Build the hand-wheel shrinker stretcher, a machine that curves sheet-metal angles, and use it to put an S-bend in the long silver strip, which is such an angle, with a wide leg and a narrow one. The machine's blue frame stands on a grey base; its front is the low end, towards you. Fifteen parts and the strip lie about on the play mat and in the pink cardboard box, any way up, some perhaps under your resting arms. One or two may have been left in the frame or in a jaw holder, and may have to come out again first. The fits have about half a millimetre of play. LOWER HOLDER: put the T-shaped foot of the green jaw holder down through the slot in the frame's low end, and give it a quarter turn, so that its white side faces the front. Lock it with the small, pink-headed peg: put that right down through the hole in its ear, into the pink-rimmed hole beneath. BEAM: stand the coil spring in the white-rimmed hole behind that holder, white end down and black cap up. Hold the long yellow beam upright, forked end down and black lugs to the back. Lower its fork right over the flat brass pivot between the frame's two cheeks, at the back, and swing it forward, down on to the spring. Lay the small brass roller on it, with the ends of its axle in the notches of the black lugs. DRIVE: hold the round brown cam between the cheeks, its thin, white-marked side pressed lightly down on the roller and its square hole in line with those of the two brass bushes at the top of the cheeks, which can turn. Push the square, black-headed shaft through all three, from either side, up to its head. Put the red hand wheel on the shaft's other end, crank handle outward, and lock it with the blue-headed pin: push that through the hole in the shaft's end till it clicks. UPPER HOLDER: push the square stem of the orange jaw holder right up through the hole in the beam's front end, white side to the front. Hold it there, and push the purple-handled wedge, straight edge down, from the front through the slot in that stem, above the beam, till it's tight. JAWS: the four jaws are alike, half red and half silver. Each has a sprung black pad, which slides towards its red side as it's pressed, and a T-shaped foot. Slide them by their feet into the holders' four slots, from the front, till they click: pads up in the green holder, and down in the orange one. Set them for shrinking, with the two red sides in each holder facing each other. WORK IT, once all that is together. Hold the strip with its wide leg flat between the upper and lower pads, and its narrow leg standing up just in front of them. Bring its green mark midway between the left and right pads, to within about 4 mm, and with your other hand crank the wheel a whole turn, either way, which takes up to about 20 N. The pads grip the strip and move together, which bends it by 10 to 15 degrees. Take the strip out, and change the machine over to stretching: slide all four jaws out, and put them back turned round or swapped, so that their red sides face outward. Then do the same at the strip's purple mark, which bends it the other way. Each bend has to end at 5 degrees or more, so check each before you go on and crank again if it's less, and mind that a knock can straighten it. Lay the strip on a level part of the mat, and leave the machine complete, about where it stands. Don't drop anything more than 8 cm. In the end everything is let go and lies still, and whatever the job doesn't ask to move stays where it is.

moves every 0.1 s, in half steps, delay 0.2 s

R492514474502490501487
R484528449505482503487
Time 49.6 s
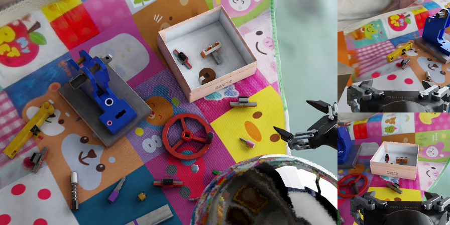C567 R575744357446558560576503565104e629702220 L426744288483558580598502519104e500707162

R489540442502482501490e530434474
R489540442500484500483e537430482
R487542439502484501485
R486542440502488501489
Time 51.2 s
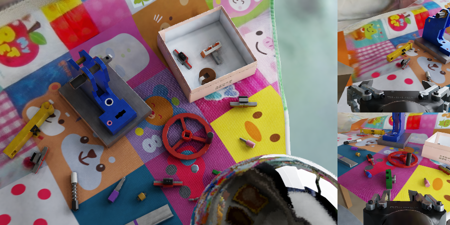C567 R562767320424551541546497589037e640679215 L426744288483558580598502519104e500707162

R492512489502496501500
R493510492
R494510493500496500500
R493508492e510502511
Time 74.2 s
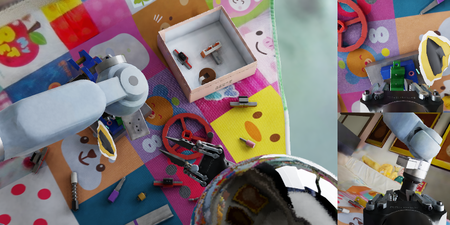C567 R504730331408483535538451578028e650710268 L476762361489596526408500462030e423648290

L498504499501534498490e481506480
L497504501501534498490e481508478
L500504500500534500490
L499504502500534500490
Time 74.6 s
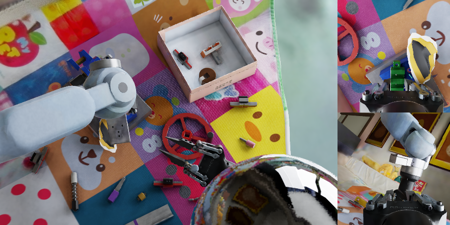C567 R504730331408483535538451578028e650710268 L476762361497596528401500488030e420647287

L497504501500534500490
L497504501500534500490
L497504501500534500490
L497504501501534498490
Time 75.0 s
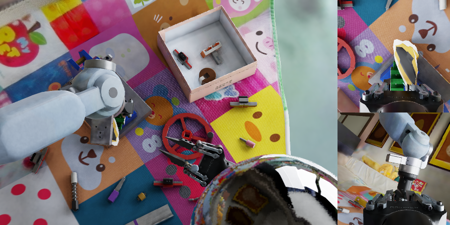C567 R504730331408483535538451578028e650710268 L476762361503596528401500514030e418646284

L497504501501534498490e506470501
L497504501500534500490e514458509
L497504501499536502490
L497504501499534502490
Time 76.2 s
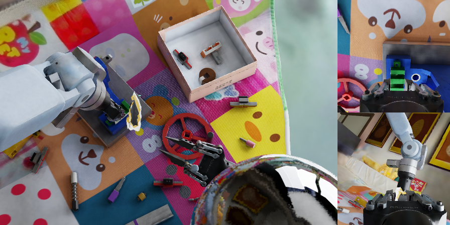C567 R504730331408483535538451578028e650710268 L476762362521596519431501573030e424632288

hold
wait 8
R527516504489504495500 L500502500
R552530507477508492500 L500500500
R543526502482506492500
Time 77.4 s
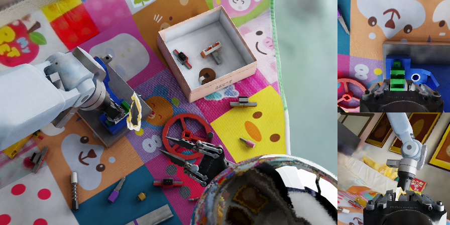C567 R506731332408485536539453579028e651707268 L476762362521596519431501573030e425631288

R541524502485506493500 L500500500500500500518e519478511
R555530506483508494500 L500500500500500500518e523476513
R557536505482506492500 L499500502501500503516
R557534505484506492500 L498500499499500502505
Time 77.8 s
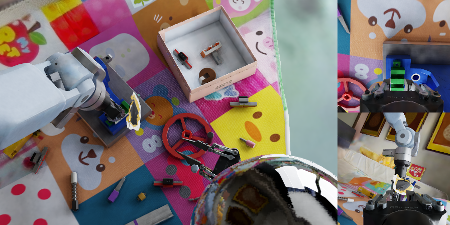C567 R517737333410496542541462583028e657698268 L476762362521596520431500573041e427629289

R559534506485506493500
R557536505485506493500
R559540506485506493500 L496494498
R564540505484506492500 L496488498e508480497
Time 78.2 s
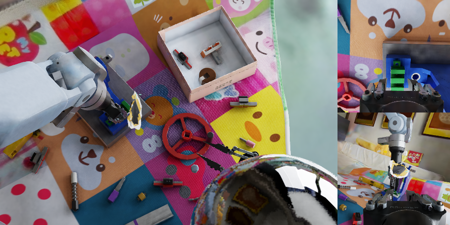C567 R528744334411505546543469585028e663688270 L476762362521596520431500573046e428627290

R561540506485504493500 L497486496e508476497
R558538507485504493500e511464501 L494472493
R563544507484506492500e510466498 L492456488
R559540506485506493500 L489450490
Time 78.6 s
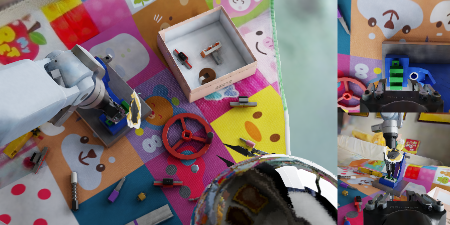C567 R540751335413513548545477587028e666679274 L476758361520596519432500573046e429624288

R559542506486506491500 L494472495
R561544506484506492500 L499494497
R559540506485504493500 L502502496e513486506
R557540506484504492500e504476495 L502502496e515484505
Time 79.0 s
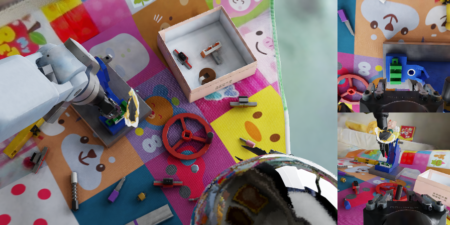C567 R552759337417523551549485586028e668672275 L474752361520596520432499573046e429619286

R552540507482506492500e503480484
R549534508486508491500
R538526504490504493500
R527524504489502495500
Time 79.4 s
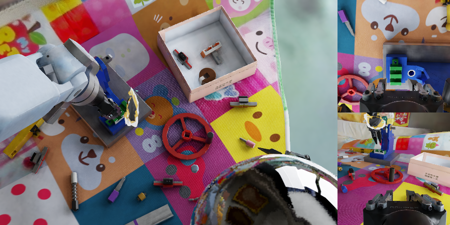C567 R562766338420532551552492585028e668668276 L474752361520596520431500573046e430618286

R522522506489504495500e500500480
R517520506491504496500e498506466
R515514507495504497500
R513512506495502497500
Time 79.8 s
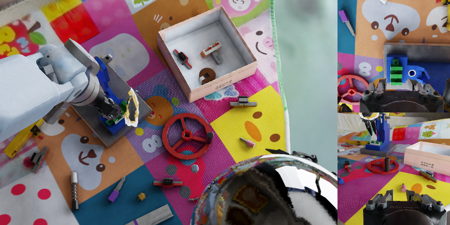C567 R566770339422539550553497585028e669666276 L474752360520596519431500573046e430618286

R511512505495502497500
R512510503495500497500e498506475
R512512503495502497500e497508468 Le508492502
R515510507 Le508492502
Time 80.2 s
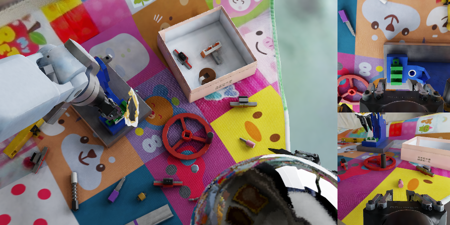C567 R567772340423542549553500585028e669666274 L474752360520596519431500573046e431617286

R507506503
R504502502
hold
hold
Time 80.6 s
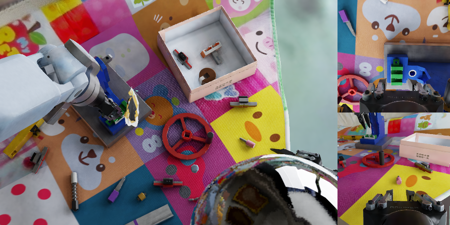C567 R569773341424543550555500584028e668667272 L474752360521596519431500573046e431617287

R487500509
R474498519498502499500
R477494516
R478496514
R479504512e494524493
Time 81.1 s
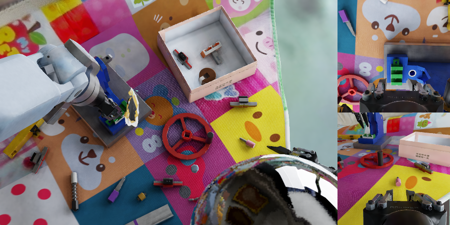C567 R566773343425543550556501583028e668669272 L474752360521596519431500573046e431617287

R477502516e495526491
R483500508
R489502506
R489506504
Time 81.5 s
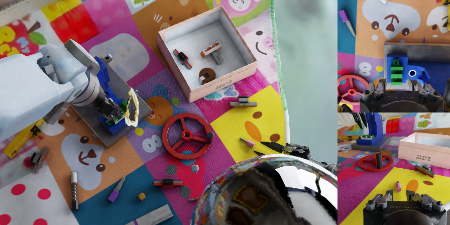C567 R562773346425543550556501583028e667673272 L474752360521596519431500573046e431617287

R489506506
R493506506
R494506504
R494508504
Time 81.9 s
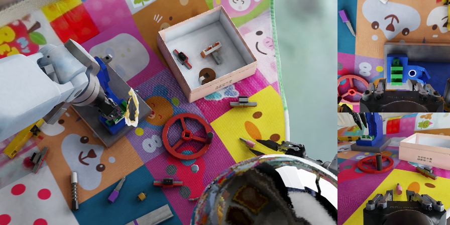C567 R560774347425543550556501583028e667675272 L474752360521596519431500573046e431617287

R495506502
R497506501
R500504500
hold
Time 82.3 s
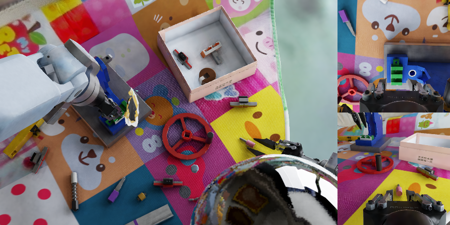C567 R559775348425543550556501583028e667677272 L474752360521596519431500573046e431617287

R501502498501500498472
R501502498501500498472
R500502500500500500482
R500500500500500500489
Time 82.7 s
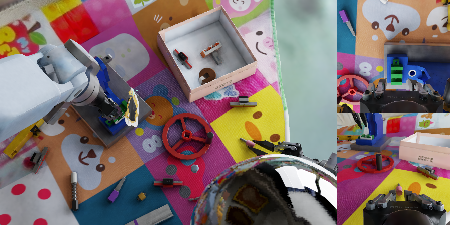C567 R559775348425543550556500583012e666677272 L474752360521596519431500573046e431617286

R500500500500500500489
R501502498500500500489
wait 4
R500496500 L495494496510500489500
R500490500 L493490490519500478500
R500476500 L481484474520500476500
R499464502 L481476465520502476500
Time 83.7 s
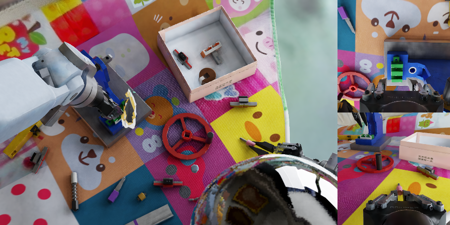C567 R559775347425544550556500583012e667676272 L474751360528592526431500573046e426618281

R488454501507494494490 L477466459520500476500
R478448501515488487490 L473462454520500476500
R473456501521482483490 L475460453521502474500
R476470500524478482490 L472460456521500474500e450536384
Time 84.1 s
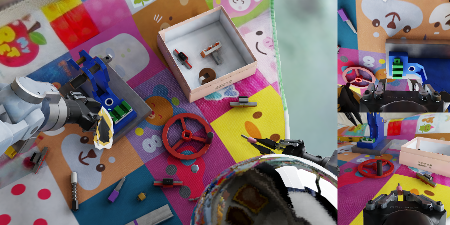C567 R558767348426545550552493585012e668671275 L469744353544581539432501574046e414621262

R482482501525478481490 L475466460520500476500e458542392
R483484503525480481490e500492509 L478468466523500475500
R481482502525480483490e501496507 L483478475523500475500
R479480503527478484490 L487488481520500476500
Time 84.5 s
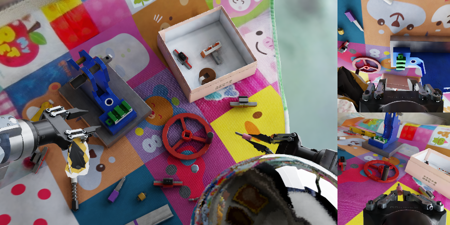C567 R554763348425547546536471589012e669667279 L465736346558564551433501575046e405628243

R479482503525478483490 L492498489510500487500
R477482502525478483490 L493506497
R475482502525476485490
R472482503524476487490
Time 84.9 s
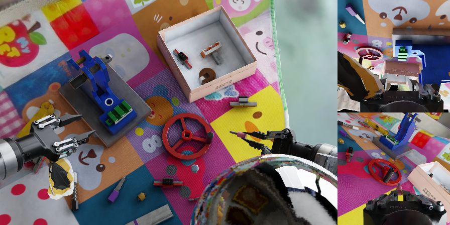C567 R551760348424548543519453586012e669665281 L463734343564553556433502575046e403634235

R474484503526476486490
R472482503526476486490
R471482504526474488490
R469482505527472488490
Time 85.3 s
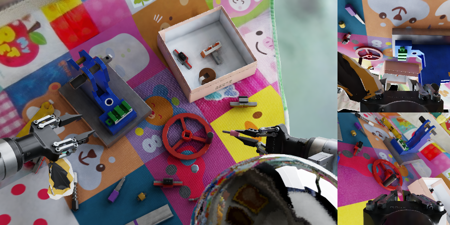C567 R546758349422550538496436576012e668663289 L463734344564553556433501575046e403634235

R469484505527474488490
R471486504525474489490e491492538
R469484501525472489490e489490543
R468486503525472489490
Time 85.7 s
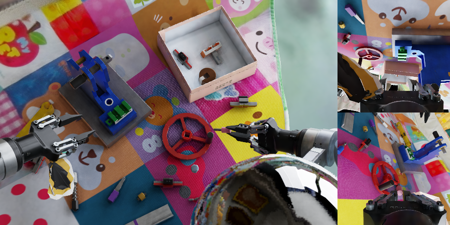C567 R541755349420550533479425562012e667661297 L463734344564553556433501575046e403634235

R467488505524472491490
R467488505524472491490
R471490506525472489490e462454582
R470488504524472491490e458454575
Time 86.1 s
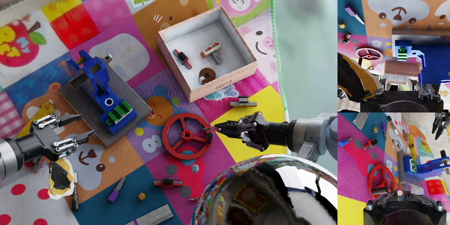C567 R533752350417551524461417540012e662655311 L463734344564553556433501575046e403634235

R468488503524472491490
R467490505524470491490
R465490504523470493490
R466492506523470493490
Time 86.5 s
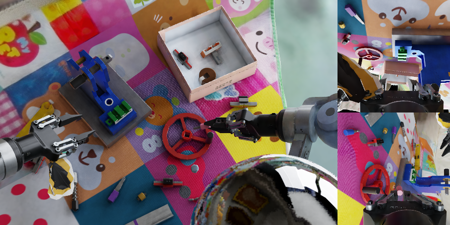C567 R527750350416553515449415516012e653646326 L463734344564553556433501575046e403634235

R465490504523468493490
R464490505523468493490
R464490505522468495490
R464490505520468494490
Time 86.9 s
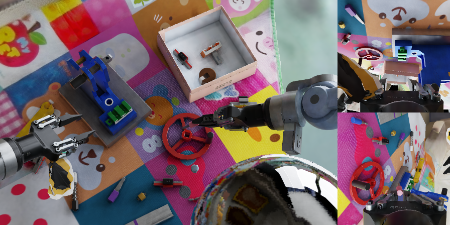C567 R520748350417556505444418490013e643640336 L463734344564553556433501575046e403634235

R464492505520470494490
R462490506522468495490e454480532
R463492505520468494490
R464492507520468494490
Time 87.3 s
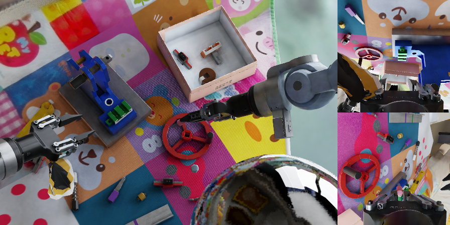C567 R513746351419559495446423465013e633635344 L463734344564553556433501575046e403634235

R463494505520466496490
R462492506520466496490
R464494507520468496490
R464494507520468496490
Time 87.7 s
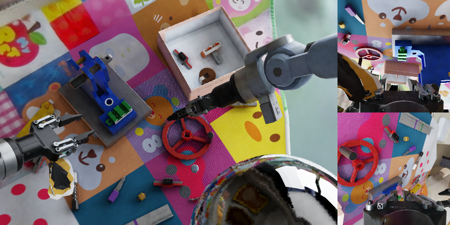C567 R506745351424564485454432443013e622631349 L463734344564553556433501575046e403634235

R464494507520468496490
R462494506520466494490
R463494505518466495490
R462492506520468496490
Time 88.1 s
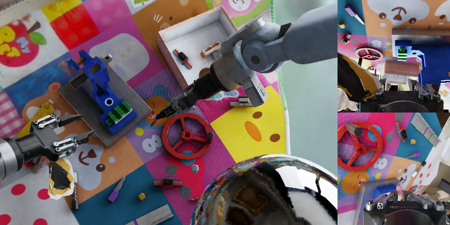C567 R499745351432569476468443424013e610626354 L463734344564553556433501575046e403634235

R465496508520468496490
R464496505518466495490
R464498507518466495490
R464498507520466496490
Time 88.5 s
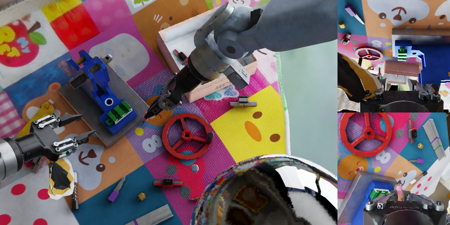C567 R492744352441575470486455412013e597622356 L463734344564553556433501575046e403634235

R466500506518466495490
R467500505518468495490
R466500506518468495490
R468500503518466495490
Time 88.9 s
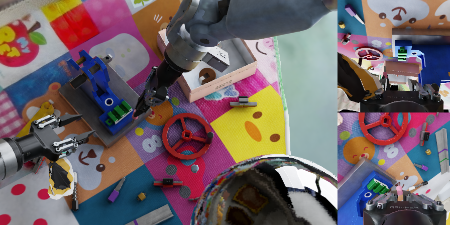C567 R486745353452581468507467406013e583620356 L463734344564553556433501575046e403634235

R466500506520466496490
R467500505520468496490e453502496
R470502504520468496490e460506497
R471504500517468497490
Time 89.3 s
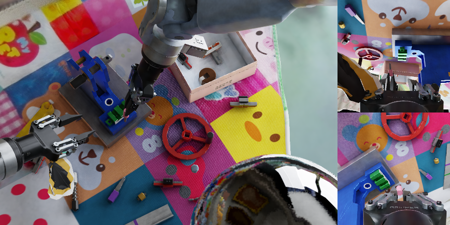C567 R481745354463588469529480407013e571618354 L463734344564553556433501575046e403634235

R472506498518466495490
R473506501520466496490
R475508502520468496490e472512498
R479508503520468496490e483518503
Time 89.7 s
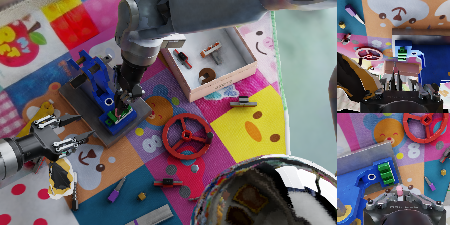C567 R476747354473593474550490414013e562619353 L463734344564553556433501575046e403634235

R478512494512478499490
R483514494506488501490
R490516498504492500490e503528512
R491514500504494500490e510532516
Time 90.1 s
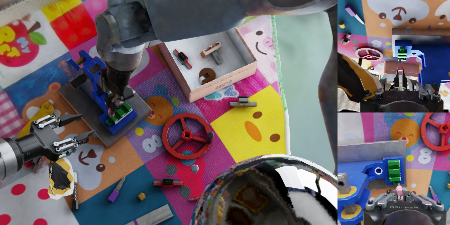C567 R473749355479596480563497422013e558621353 L463734344564553556433501575046e403634235

R490510493502496501490
R491510496502494501490
R490512498503494499490e502526510
R493510497503494499490e508530512
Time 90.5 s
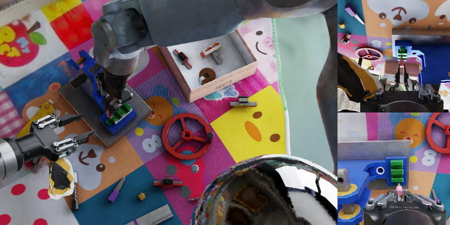C567 R472752355480596482566500425013e558625355 L463734344564553556433501575046e403634235

R494504493
R497500496
hold
hold
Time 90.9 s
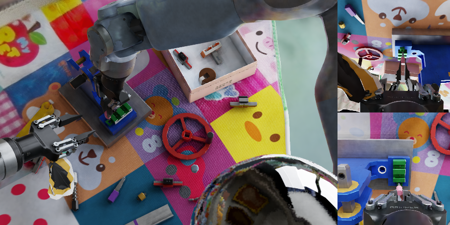C567 R471753355480597483568501427013e559629356 L463734344564553556433501575046e403634235

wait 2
R501500498
R502500496
R502502496
R502504496e513522510
R501508498e516530514
R500512491
R499512493
R499512497
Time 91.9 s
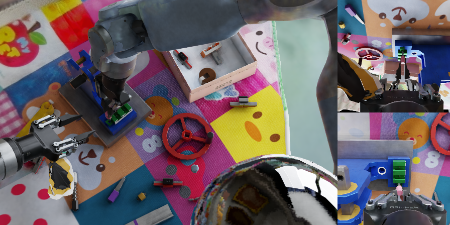C567 R471755354481597483568501427013e560633358 L463734344564553556433501575046e403634235

R498508499e506520507
R499504502e506516505
hold
hold
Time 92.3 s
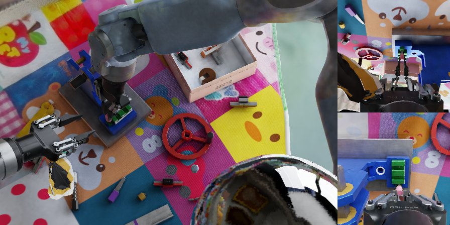C567 R471756354481597483569501427013e561635358 L463734344564553556433501575046e403634235

R498504499
R497510501
R498514499
R498510499
R498506499e505518504
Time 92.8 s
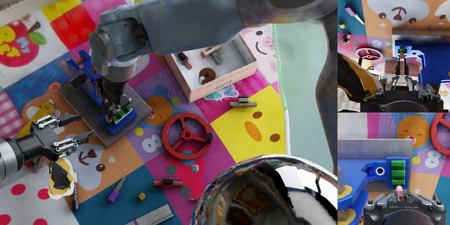C567 R471757354480596482568501427013e561636359 L463734344564553556433501575046e403634235

Re505516504
hold
hold
R500504500
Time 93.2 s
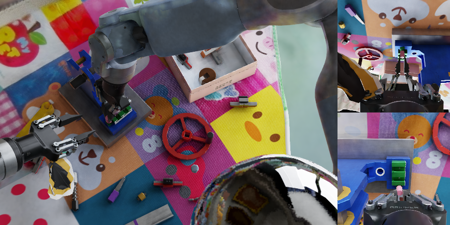C567 R470758354481597483569501427013e562639359 L463734344564553556433501575046e403634235

R500510500
R500512500
R500510500
R501508498e506518505
R501506498e506518505
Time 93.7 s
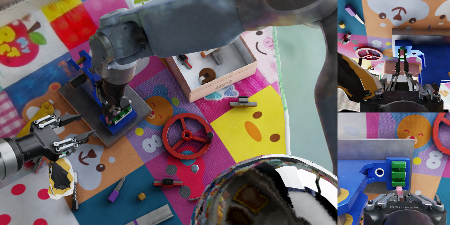C567 R471760354481597482568500427013e562640360 L463734344564553556433501575046e403634235

R501506498
R501506498
R501506498
R501506498
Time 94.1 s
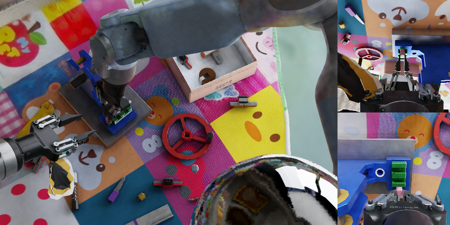C567 R470760354480596483568501427012e563641360 L463734344564553556433501575046e402634235

R501504498
R501504498
R501506498
R501506498
R501506498
R501504498
R501504498
R501506498
R501502498 L500504491492494488500
R500500500 L499508484485488475500
R500500500501500498518 L494512484481486469500
R500500500501500498518 L492512488479486468500
R500500500500500500515 L492510489481484469494
R500498500500500500505e507512503 L494510489481484469494
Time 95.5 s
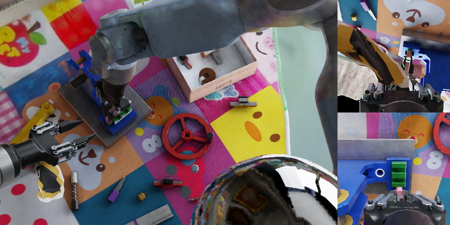C567 R471760354481597483568501427025e563642360 L463736341569546555430524568046e402637234

R501490503e510508502 L496512485479486468493
R502482501 L493512486480486471500
R508458506 L492514485480484471500e496530485
R511436510 L494514484479484468500e496532485
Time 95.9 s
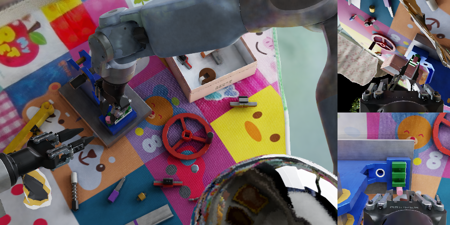C567 R471758355481597483568500427029e564641360 L463737338573538556432548555039e401642234

R504454506 L495514482479484468500
R500484500 L495514482480486471500
R503502493 L496514480479486470500
R503502495 L493514481479486470500
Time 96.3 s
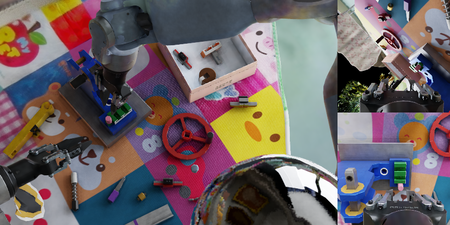C567 R472750357481597483568501427029e567637360 L462740334575530559440569540038e400647232

R502500496 L494516480479484470500
L494516480479484470500
L496516476479486468500
L493518477480486471500
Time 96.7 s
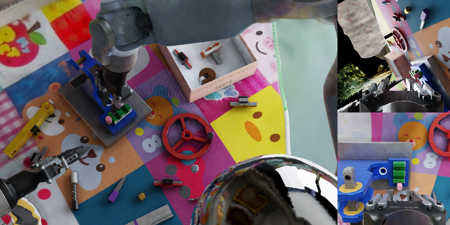C567 R472750356481597483568501427029e567637360 L462742331574523563454586523038e400650231

L491522476479484470500e500526480
L494518475479484470500e499526478
L494518475479484470500
L495516478481484469500
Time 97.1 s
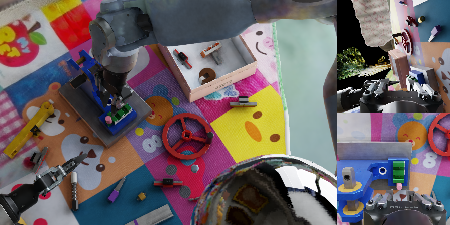C567 R472750356481597483568501427029e567637360 L461746326572517567472596505038e400655230

L494518475481484469500
L495522473479484470500
L495520473479482470500
L495518473479482470500
